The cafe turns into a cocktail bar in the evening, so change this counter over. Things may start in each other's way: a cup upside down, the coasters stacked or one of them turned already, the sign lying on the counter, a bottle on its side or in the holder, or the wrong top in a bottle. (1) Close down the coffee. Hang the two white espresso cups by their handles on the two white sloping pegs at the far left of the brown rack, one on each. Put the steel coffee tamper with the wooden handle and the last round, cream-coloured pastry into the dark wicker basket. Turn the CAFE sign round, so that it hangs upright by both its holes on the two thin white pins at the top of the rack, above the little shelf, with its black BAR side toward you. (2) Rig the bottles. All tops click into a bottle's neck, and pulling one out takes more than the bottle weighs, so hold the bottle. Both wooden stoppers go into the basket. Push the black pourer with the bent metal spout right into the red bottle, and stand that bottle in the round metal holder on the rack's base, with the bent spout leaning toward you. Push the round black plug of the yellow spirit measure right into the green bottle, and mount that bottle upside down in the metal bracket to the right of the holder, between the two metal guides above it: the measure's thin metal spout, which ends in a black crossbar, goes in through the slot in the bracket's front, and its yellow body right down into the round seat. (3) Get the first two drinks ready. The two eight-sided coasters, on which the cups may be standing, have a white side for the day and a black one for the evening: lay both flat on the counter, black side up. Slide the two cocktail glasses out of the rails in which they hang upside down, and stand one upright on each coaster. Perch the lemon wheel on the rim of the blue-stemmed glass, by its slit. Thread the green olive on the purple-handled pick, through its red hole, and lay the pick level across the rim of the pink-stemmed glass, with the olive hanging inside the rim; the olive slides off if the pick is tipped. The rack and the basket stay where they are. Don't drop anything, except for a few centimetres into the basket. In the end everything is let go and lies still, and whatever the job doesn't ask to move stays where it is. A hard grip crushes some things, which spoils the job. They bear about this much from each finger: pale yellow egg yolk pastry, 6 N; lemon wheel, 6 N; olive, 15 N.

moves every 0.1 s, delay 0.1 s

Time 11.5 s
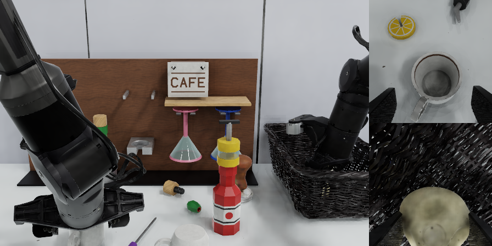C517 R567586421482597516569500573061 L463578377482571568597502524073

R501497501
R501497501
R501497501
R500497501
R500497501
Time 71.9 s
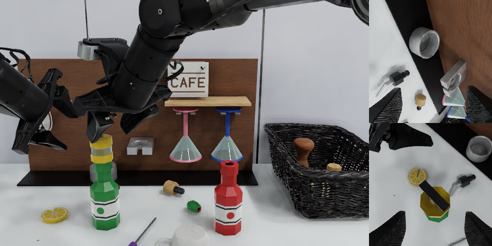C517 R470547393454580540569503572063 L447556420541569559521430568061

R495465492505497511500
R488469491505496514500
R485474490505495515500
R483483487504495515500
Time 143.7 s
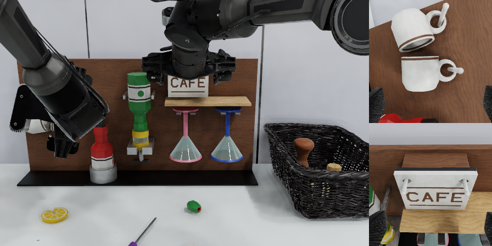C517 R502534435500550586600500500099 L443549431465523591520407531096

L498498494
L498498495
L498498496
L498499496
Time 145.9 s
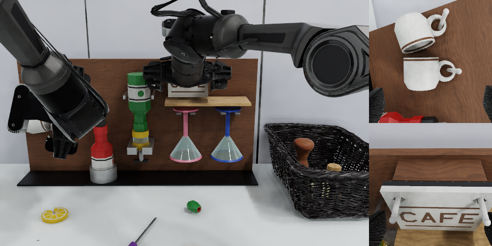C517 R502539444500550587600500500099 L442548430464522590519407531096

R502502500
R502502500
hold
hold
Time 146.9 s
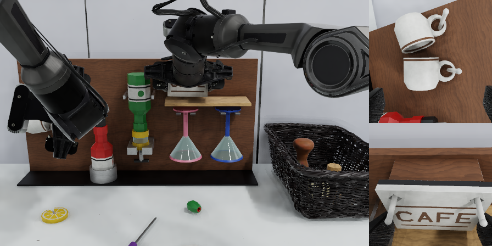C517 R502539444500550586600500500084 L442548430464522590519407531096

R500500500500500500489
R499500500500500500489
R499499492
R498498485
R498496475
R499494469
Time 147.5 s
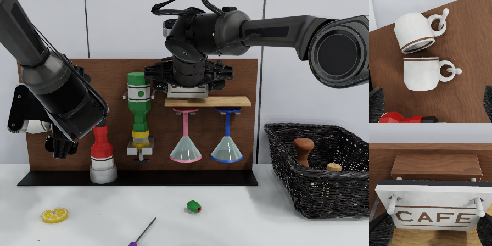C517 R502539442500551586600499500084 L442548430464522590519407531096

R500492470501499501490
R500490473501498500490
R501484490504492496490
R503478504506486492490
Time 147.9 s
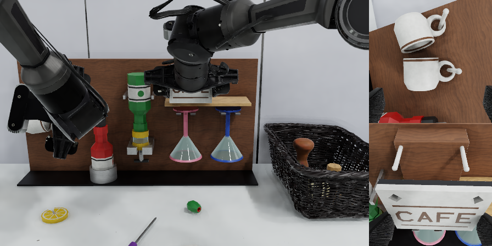C517 R504540432501553585600498500084 L442548430464522590519407531096

R508473514509481487490 L504493504501504505500
R516472519511479482490 L509486508502507509500
R523471519512478479490 L520474515505514519500
R524471517513477478490 L529464519507519526500
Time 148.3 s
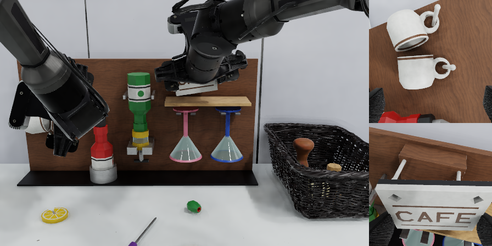C517 R507535436492548587597484518084 L444546431467519592526408529096

R521471513513478479490 L535458519510522531500
R522471512513480481490 L539457517511523533500
R521471509514481482490 L540459512512522535500
R518472506514481482490 L541460509513521536500
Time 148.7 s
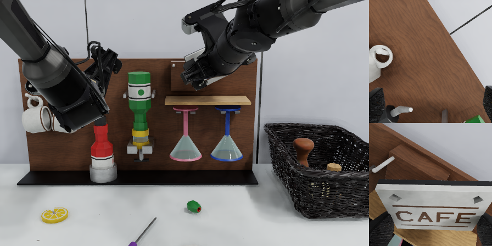C517 R515530440481542588584461537084 L457534437488502599560420509096

R514475502514480483490 L543463504514520537500
R512476499514479484490 L544466501515520537500
R509478495514478485490 L544470496516519537500
R505482491514477484490 L544473493517518537500
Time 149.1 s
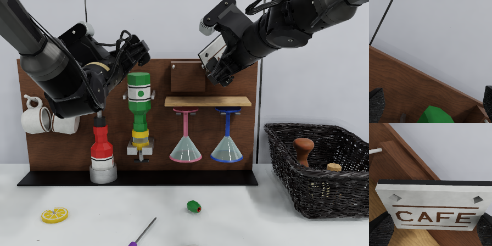C517 R521525442469536588566441547084 L471522439515488598585451481096

R499486486516474484490 L543477489518517537500
R496488483517472484490 L542481486519517538500
R493490479519469486490 L540486483520516538500
R491491476519468489490 L538490482521516538500
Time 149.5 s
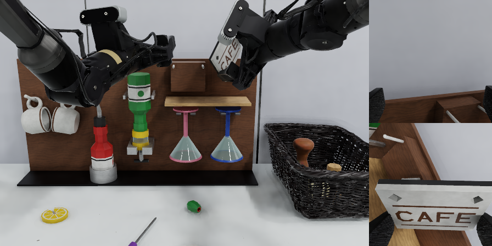C517 R523524439451530582539424552084 L486515435543480588590496456096

R490494474520468490490 L536496480522515538500
R489497474520469491490 L533500478523515538500
R491503477519473493490 L529506477524515538500
R493511480516476493490 L526510477524514538500
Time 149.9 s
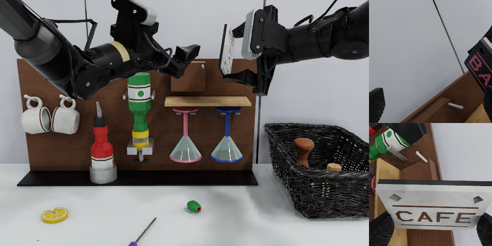C517 R521522433429521567513410543084 L499513428567483572570545445096

R497513485513482494490 L522515477525514537500
R499513489510486495490 L518518477526514537500
R499506493506491498490 L513521480524513534500
R498501495503495500490 L508522483523512532500
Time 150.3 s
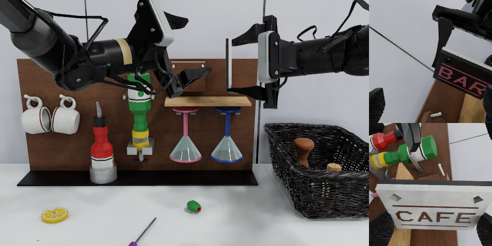C517 R521527429419519555500405532084 L508517420584496554533583454096

R497496497502497501490 L506519489518509525500
R496494497 L505516495514507520500
R497494497 L507511503507503511500
R497494497 L509508508502500506500
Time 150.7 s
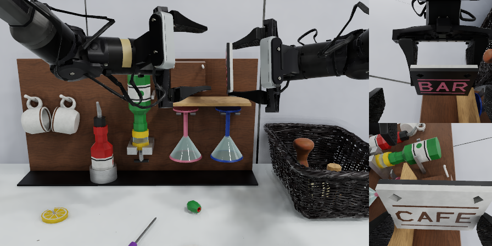C517 R522528429418519554498405530084 L511521415590509542504596472096

R497495498 L506509509498498502500
R498496499 L503510507497498501500
R499497500 L500509505496498501500
L499508505496498500500
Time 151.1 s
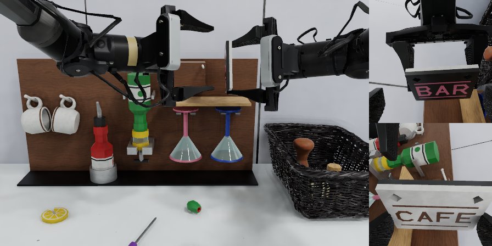C517 R521527428417517552499404529084 L513521416590510542501597476096

L498508505496498500500
L498507505496498500500
L499506504497498500500
L499504503
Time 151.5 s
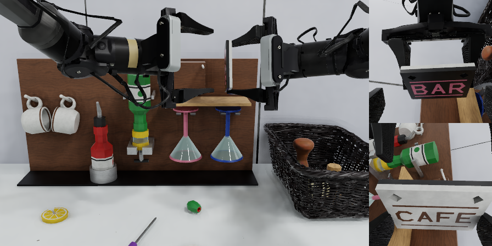C517 R521527428417517552499404529084 L513522417590511542500596474096

L499502502
hold
hold
hold
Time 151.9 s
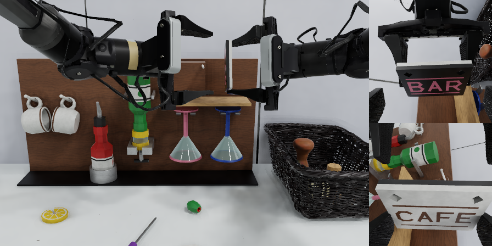C517 R521527428417517552499404529084 L513523417590512543500596473096

hold
L506500503
L512501506498501500500
L517502508
L519503507
L517504505
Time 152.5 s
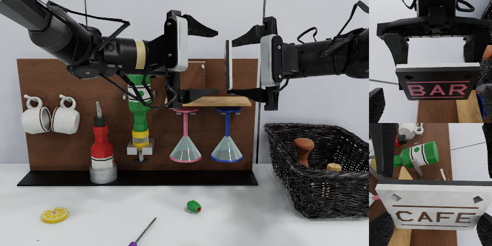C517 R521527428417517552499404529084 L516523420590512543501596471096

L515504504
L510503502
L505501500
L502501499
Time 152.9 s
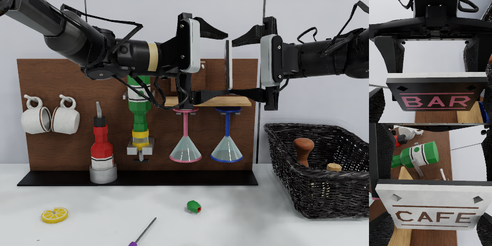C517 R521527428417517552499404529084 L520524421590512542501595470096

L501501499
L501501499
L501501498
L501501499
hold
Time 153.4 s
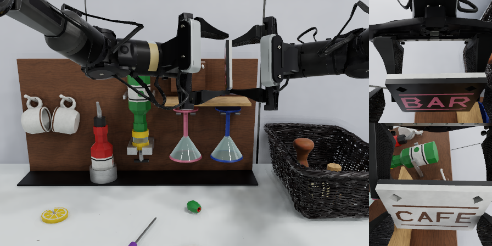C517 R521527428417517552499404529084 L520524421590512542501596471096

hold
hold
hold
L500500500500500499476
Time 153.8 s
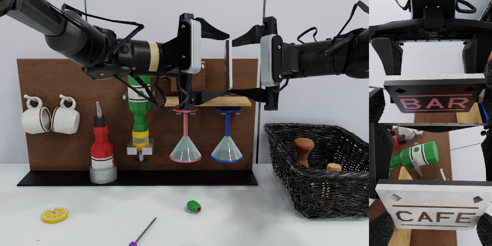C517 R521527428417517552499404529084 L521524421590513542500596471096

L500500500500500499476
L500500500500500499489
L500500500500500499489
L500500500500500500489
R500500500499500500514
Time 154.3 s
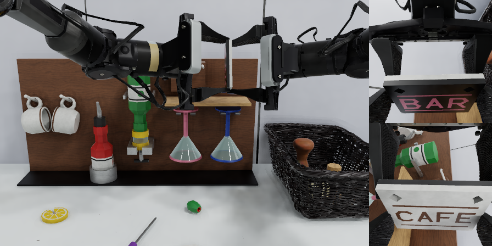C517 R521527428417517552499404529084 L521525421590513542500596471084

R500500500499500500513
R500500500499500500509
L500498499
R500502499 L500497499
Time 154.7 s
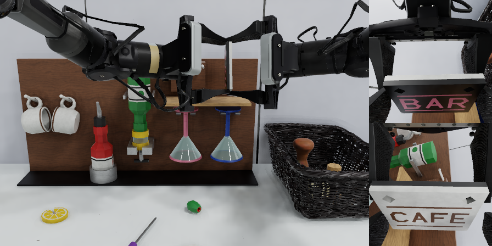C517 R521527428417517553500405530095 L521525421590513542500596470084

R500502499 L500497499
R507501495 L500498499
R514500490 L500498499
R522499485 L500498499
R527498482 L500498499
R524499484 L499495500496496501490
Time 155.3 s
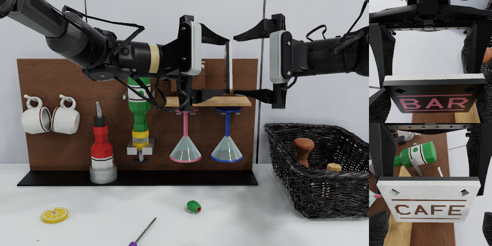C517 R525525426417517553500405530096 L521525421590513542500596470084

R519500486 L499492501492493502490
R511501491 L499487507486485500490
R505502494 L499485513482480498490
R502503497 L497486518481476495490
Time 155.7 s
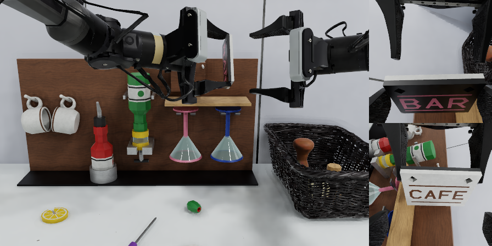C517 R531524422417516553500405530096 L521522422585518550503592462084

R502504497 L495486520481474492490
R502504497 L494486520483473490490
R501503498 L493485518485473488490
L492488514486474487490
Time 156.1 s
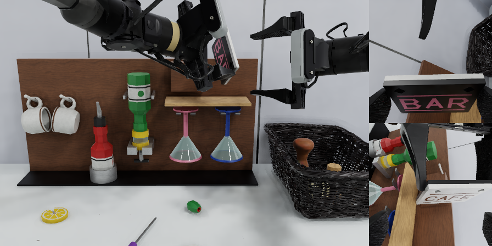C517 R531525422416517552500405530096 L520519428570524568523581447084

L491491511486474486490
L490495507486473485490
L489498504486473485490
L488503500486472484490
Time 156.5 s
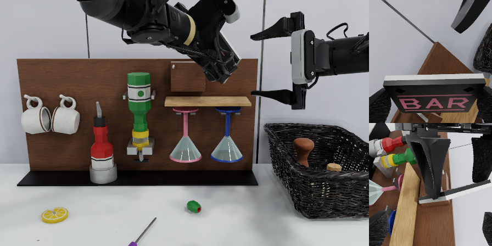C517 R531525422416517552499405530096 L518519430551529581550566444084

L487507497487473485490
L485514494487472485490
L482522492486471484490
L481524494487473485490
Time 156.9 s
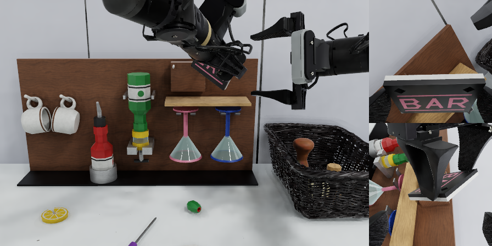C517 R531525422416517552499405530096 L516522427531535588575547454084

L482526495488476486490
L483524499489479488490
L484519502491481488490
L485511507493482487490
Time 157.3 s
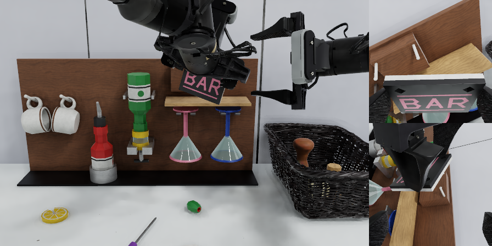C517 R531525422416517552499405530096 L510529425514545588591529471084

L485505510495483486490
L485500514497483484490
L483497517497483483490
L485496519498487487490
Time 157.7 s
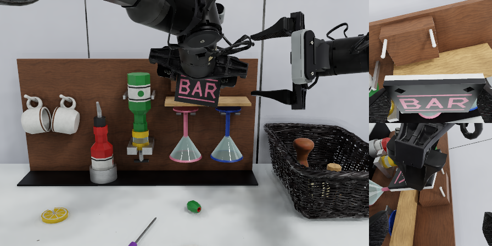C517 R531525422416517552499405530096 L508531426506549587599511487084

L486497520499490491490
L491499520500494496490
L494500519501497499490
L495500514
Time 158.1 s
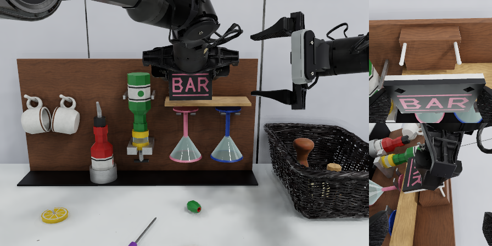C517 R531525422416517552499405530096 L504531432502551586600499499084

L496499508
L496498506
L497498505
L496498505
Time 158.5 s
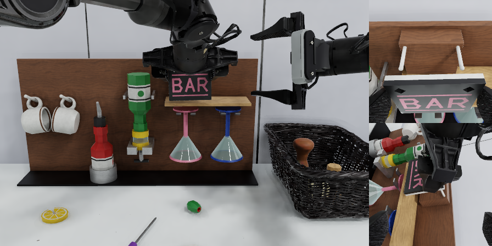C517 R531525422416517552499405530096 L504531433502551586600498499084

L496499505
L496499504
L497499503
L498499502
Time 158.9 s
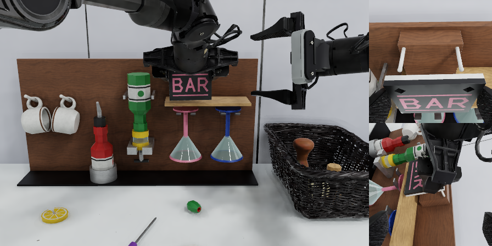C517 R531525422416517552499405530096 L504531434501551586600499499084

hold
hold
hold
hold
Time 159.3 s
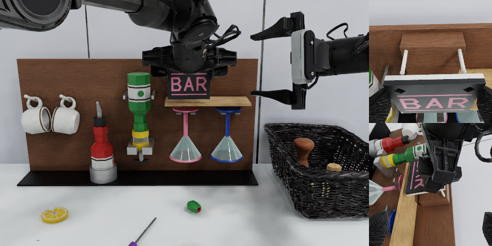C517 R531525422416517552499405530096 L503531434501550587600500499084

hold
L501500503
L501500507
L500499509
L499500509498500500490
L500501506
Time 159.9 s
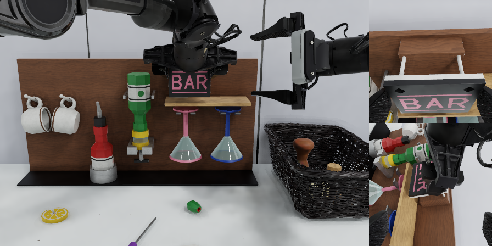C517 R531525422416517552499405530096 L504530436500549587600501499084

L500502504
L500503502
L500503502
L500503502
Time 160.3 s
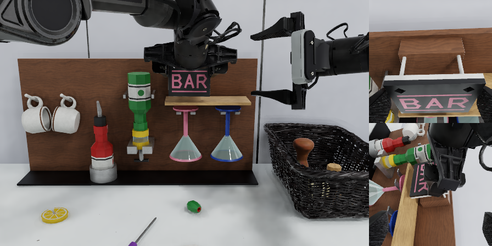C517 R531525422416517552499405530096 L504530437500551586600502499084

L500503502
L500502502
L500502502
L500501502
L502498499
L502498498
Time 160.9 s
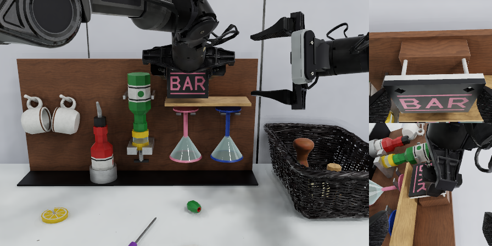C517 R531525422416517552499405530096 L503531438500551586600501499084

L502498498
L502498498
L501499499
hold
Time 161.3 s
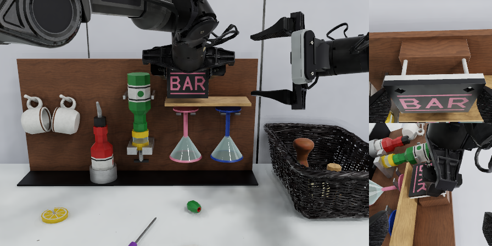C517 R531525422416517552499405530096 L503531438500551586600501499084

L500499505
L500499512
L500500515
L500501514
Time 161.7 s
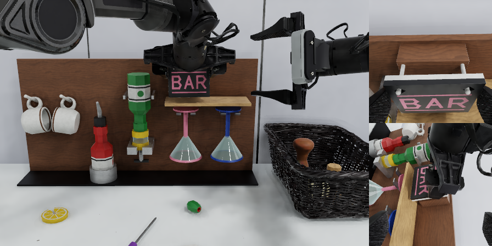C517 R531525422416517552499405530096 L503531440501551586600500499084

L499501508
L498502503
L498502501
L499502500
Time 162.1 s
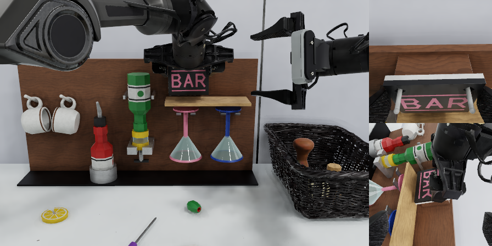C517 R531525422416517552499405530096 L503531443501550586600499499084

L499502500
L498502500
L499502500
L499502500
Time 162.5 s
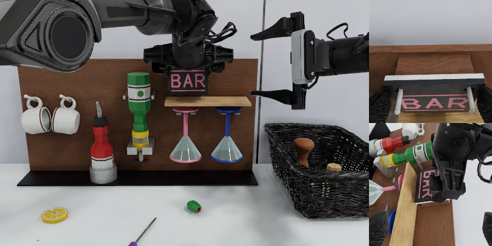C517 R531525422416517552499405530096 L503531443501551586600500499084

hold
hold
hold
L500501500501500500514
L500501500501500500513
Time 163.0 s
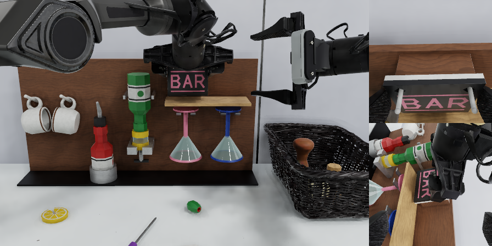C517 R531525422416517552499405530096 L503531443500551586600500499085

L500501500500500500509
hold
L501498500
L501498500
L501494491
L502489482
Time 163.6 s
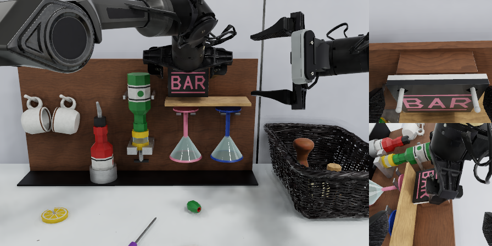C517 R531525422416517552499405530096 L502532443500551586600501500096

L502485473
L503482469
R490503497495502504500 L499488472500500501500
R480507493490503507500 L494494477499499502500
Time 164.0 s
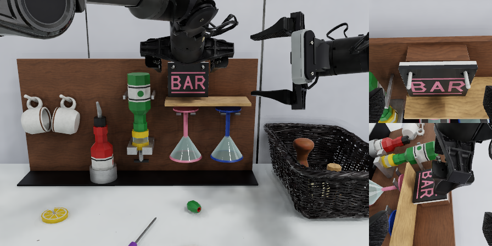C517 R531525421416517552499405530096 L502527435500551586600501500096

R467516487480507513500 L476510483495497505500
R457522481473509517500 L460524486492495507500
R456531475467512517500 L447533486490493509500
R460536472465513516500 L439537487489491510500
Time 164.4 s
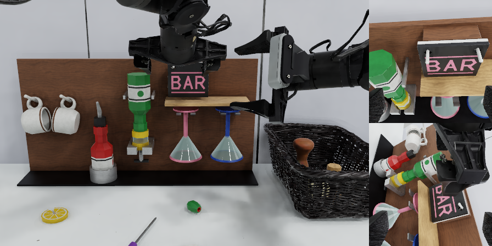C517 R520531415417518553513414550096 L495529428495556583600506502096

R467541468465514513500 L445532486490492508500
R472543464465514511500 L453527485491493507500
R479546460466514507500 L466519488493495505500
R483547456466514505500 L477513490495496504500
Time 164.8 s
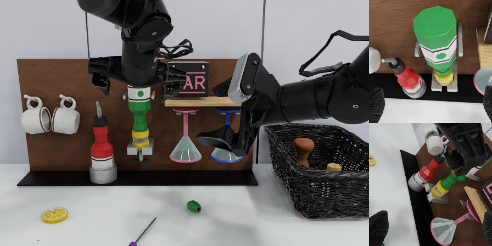C517 R509545403422530556531442575096 L477539424483564575598515509096

R489548453467514503500 L486508494497498502500
R494549450468513501500 L492505495
R500549447469513499500 L495503497
R504548445470513497500 L497502498
